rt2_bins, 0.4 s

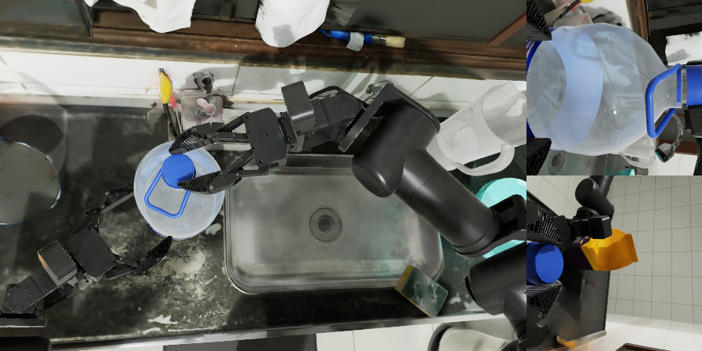R 451 213 320, -25 93 -26, 97 26 0, 46. L 414 260 153, 59 -78 -21, -79 -61 0, 102. Camera 297 203 865, 25 -20 -95, -5 -98 19

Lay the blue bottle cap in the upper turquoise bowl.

0 128 128 134 128 128 128 255 128 128 128 128 128 128 15
